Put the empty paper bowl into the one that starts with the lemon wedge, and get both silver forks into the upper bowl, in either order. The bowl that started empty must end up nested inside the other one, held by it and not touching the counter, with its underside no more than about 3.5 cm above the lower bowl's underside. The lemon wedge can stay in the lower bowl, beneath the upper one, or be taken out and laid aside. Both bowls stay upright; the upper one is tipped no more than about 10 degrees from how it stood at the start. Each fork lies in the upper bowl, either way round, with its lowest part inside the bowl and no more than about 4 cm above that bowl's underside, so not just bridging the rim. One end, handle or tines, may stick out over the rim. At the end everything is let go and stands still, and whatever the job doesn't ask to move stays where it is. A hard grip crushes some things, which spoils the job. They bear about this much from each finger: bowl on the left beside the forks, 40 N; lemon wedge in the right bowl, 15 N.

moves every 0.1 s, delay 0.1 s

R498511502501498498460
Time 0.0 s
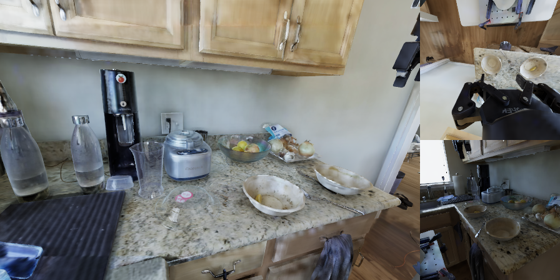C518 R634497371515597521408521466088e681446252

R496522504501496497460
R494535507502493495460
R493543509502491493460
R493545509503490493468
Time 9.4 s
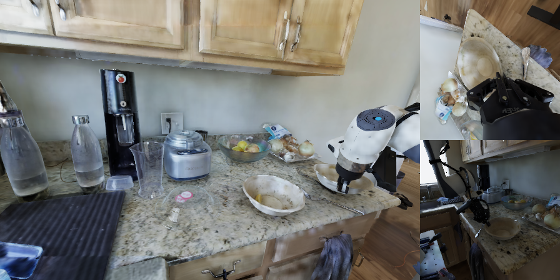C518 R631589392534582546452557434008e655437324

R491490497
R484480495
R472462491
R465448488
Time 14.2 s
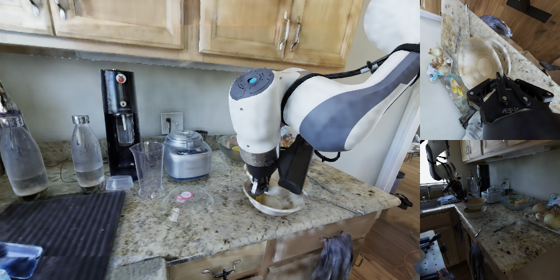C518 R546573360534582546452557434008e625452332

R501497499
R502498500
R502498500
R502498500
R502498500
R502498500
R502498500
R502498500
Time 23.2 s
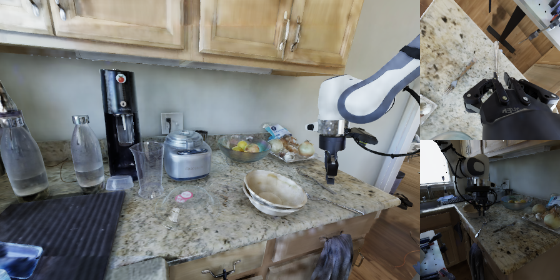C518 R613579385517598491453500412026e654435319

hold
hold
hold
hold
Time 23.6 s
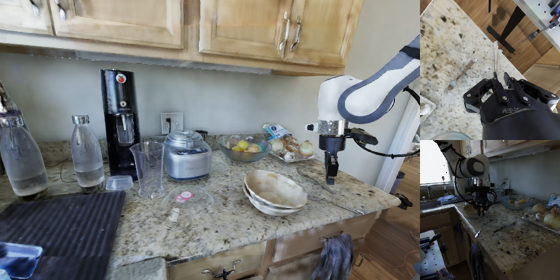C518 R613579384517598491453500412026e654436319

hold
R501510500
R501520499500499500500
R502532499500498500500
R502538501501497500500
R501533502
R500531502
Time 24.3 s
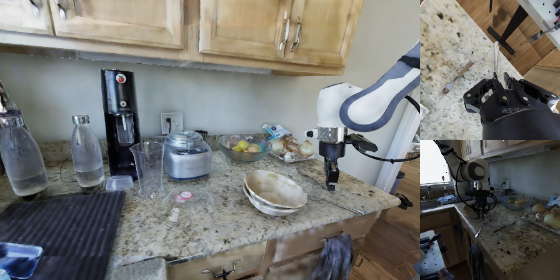C518 R614586383518598490456499410026e655437324

R499527503
R498521503
R497519503
R496516502
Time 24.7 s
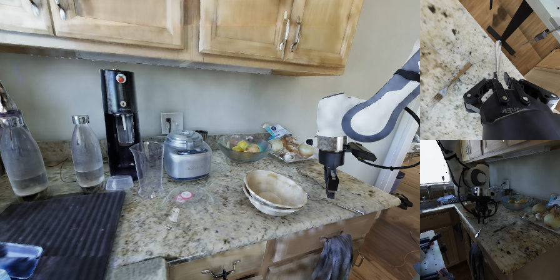C518 R615593383518598489456498410026e656440331

R496515503
R496512503
R497512503
R497513503
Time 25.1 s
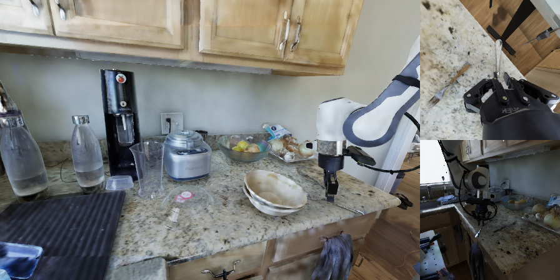C518 R616596382517598489456498410026e656441334

R497512504
R497511503
R496509503
R496508504
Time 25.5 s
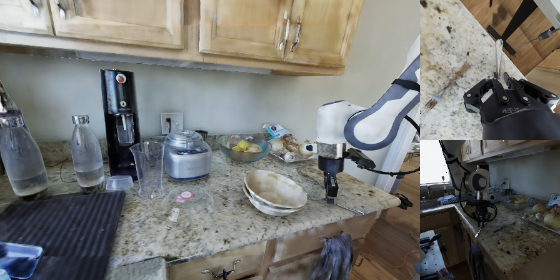C518 R616598382517598489456498410026e656442336

R495506504
R495505504
R495505504
R496504505503500500500
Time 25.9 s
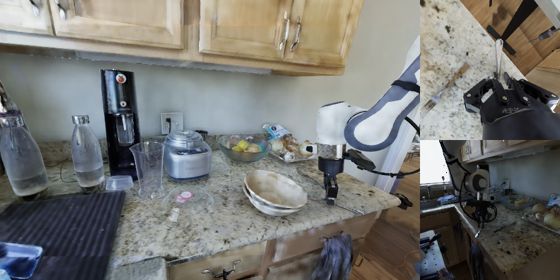C518 R616599382517598489456498410026e656443337

R496504504
R497503503
R498501502
hold
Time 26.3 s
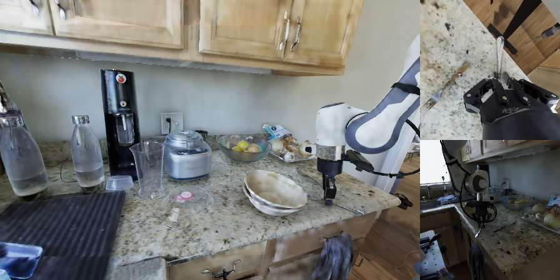C518 R615600383517598491456500410026e655443337

hold
hold
hold
hold
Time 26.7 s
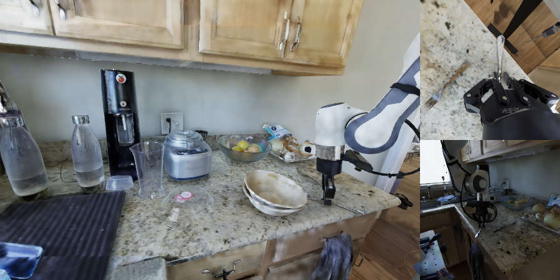C518 R615600383517598492456500410026e655443338

hold
R501500499500500500474
R501500499500500500474
R501500499500500500477
R501500499500500500486
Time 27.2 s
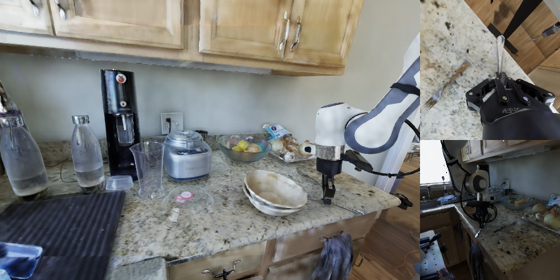C518 R615600383517598492456500410010e655443338

R501500499500500500494
R501500499500500500494
R501500499500500500495
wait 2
R501488499
R501476499
R498454499501501502495
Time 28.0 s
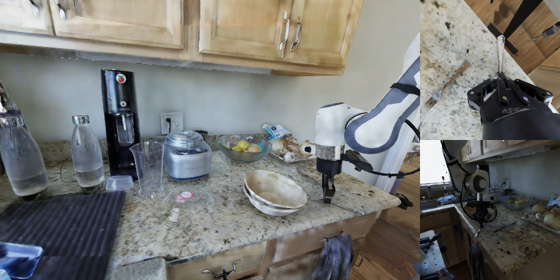C518 R614599383517598492456500410005e655443336

R496435499502502503495
R493422497505503505495
R491417495508504506495
R479426492509505507495
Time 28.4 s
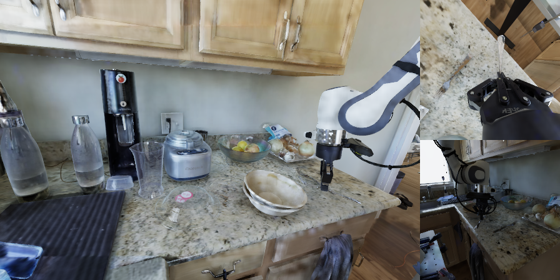C518 R609585385509599492451497413005e655437324

R468437491510505507495
R460458489508504506495
R456475489505504506495
R455487490504504506495
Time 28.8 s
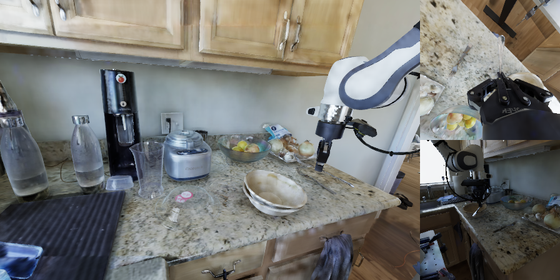C518 R598567384501600502447502415005e652433304

R467494495502504505495
R463496498502504506495
R456497499502504507495
R447498499502505508495
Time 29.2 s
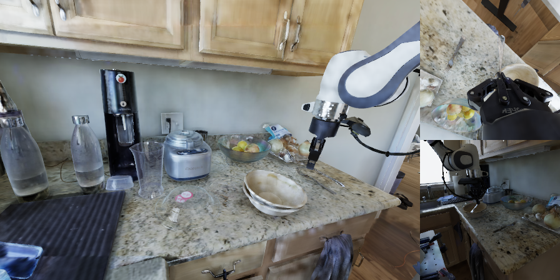C518 R589565383497600507444504417005e651433302

R458499499501503506495
R457500499501503506495
R454500501502504507495
R448500501502504508495
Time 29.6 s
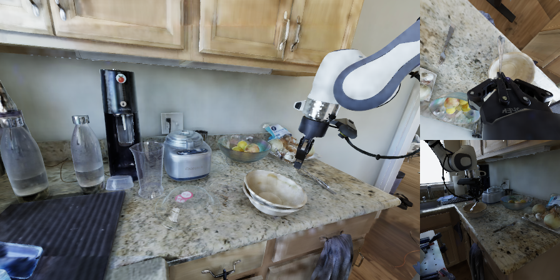C518 R577565382492599510441503420005e650434306

R458500499501503506495
R457502499501503506495
R454503500501504506495
R449504500502504507495
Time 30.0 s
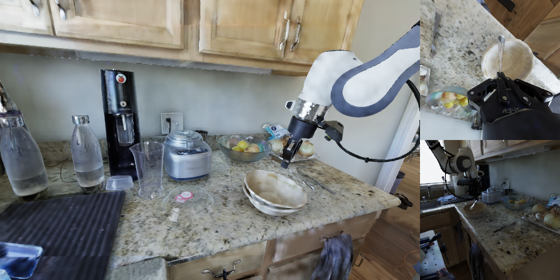C518 R566565382487598515438503422005e649435313

R450511499501504507495
R456518499500503507495
R469516501499502505495
R478520501499502503495
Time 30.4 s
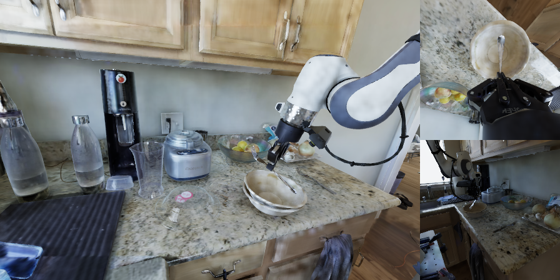C518 R554568381482597518435502424005e647438321

R483520502
R486517502
R487516501
R489514502
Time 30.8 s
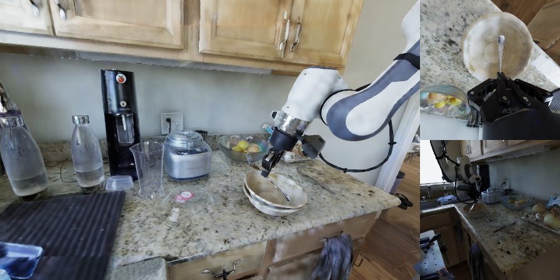C518 R551574380481596518434501424005e644441328

R490512502
R491510502
R491509502
R492506503
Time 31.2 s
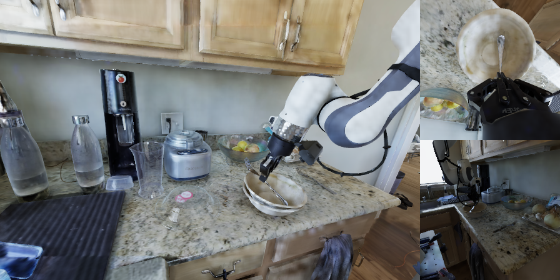C518 R550578380481597518434501425005e643443331

R492505503
R492505503
R492504503
R492503503
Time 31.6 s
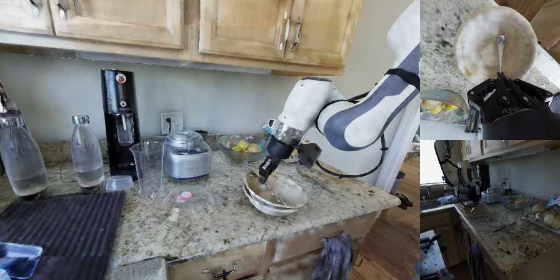C518 R550580380481597518434501425005e642444332

R493502503
R493500503
R494500503
R494499503
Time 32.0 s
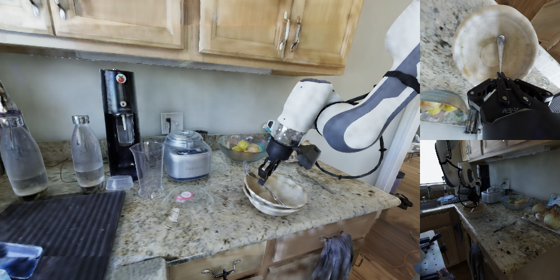C518 R549581380481597517434500425005e641445333

R494499503
R495499503
R496500502
R498500501
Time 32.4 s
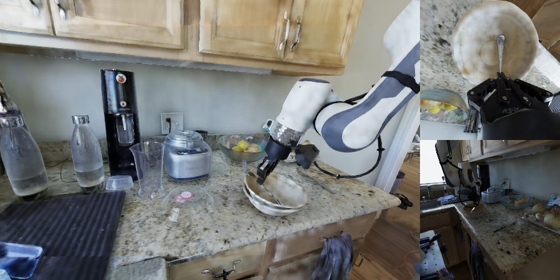C518 R548581380480596518434500425005e641445333

hold
hold
hold
hold
R501500500500500500514
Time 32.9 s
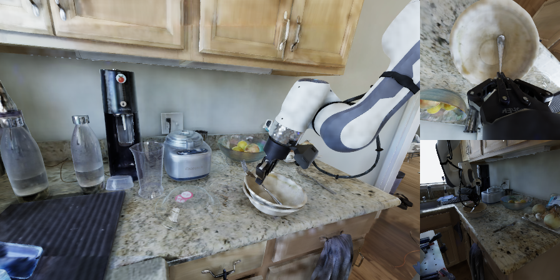C518 R548581380480596518434500425005e640445334

R502500500500500500514
R502500500500500500513
hold
hold
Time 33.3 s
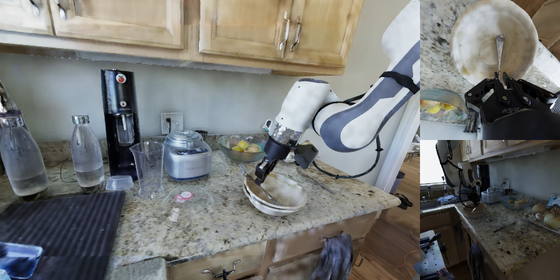C518 R548581381480596518434500425019e640445334

hold
R503488499
R504476499
R520465506498502498506
R537457513496504496506
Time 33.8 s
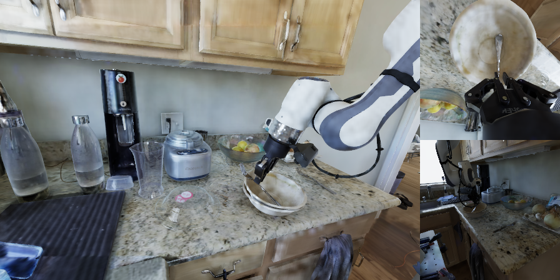C518 R547579381479596517433499425020e641444333

R551469519495506494505
R557483520495506493500
R557497518494506492500
R553504515493505493500
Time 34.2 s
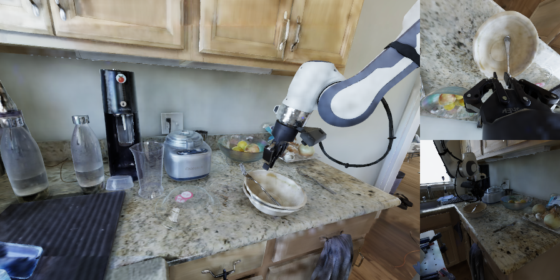C518 R558570389483598514428498431026e647440327

R549505515492506494500
R548505516492506494500
R547504518492506494500
R546503519493506495500
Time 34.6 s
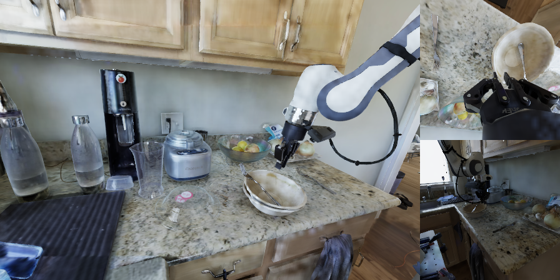C518 R572572396490599509423498437026e651439328

R543502521492506495500
R542502521492506496500
R541503521491506496500
R539504521491506497500
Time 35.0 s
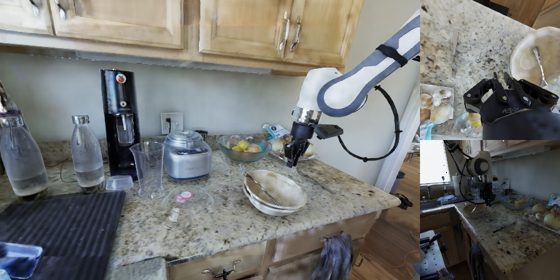C518 R586574403496600504418499443026e653440330

R538506521490506497500
R537507522490506497500
R537507522490506497500
R537507523490506497500
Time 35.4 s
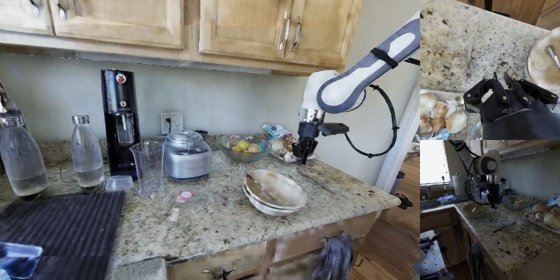C518 R599575410501600498413500451026e656441333

R537507524490506497500
R535507523491505497500
R525506517493503498500
R521505514493502499500
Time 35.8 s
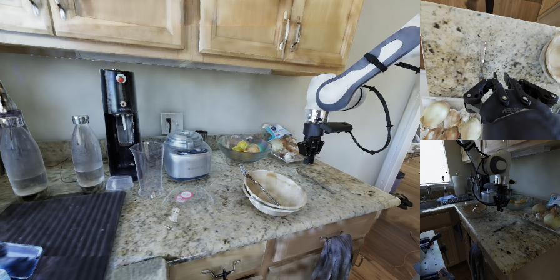C518 R611577418505600491409500458026e658443338

R517504511494501499500
R516503510494501499500
R515502510495501499500
R513502508495500499500
